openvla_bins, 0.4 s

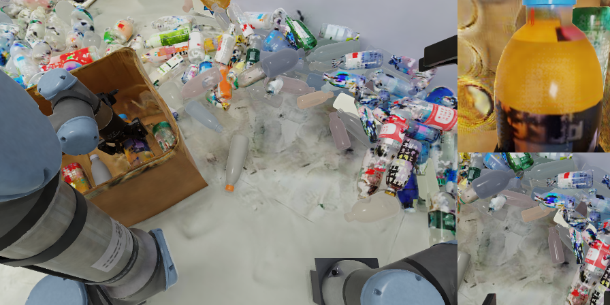R 360 -144 431, -1 -5 100, 100 -2 1, 88. L -293 -16 829, 26 43 87, 86 -51 0, 66. Camera 937, 0 -38 -92

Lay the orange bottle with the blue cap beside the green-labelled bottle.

128 128 128 128 128 128 255 132 146 168 126 129 126 76
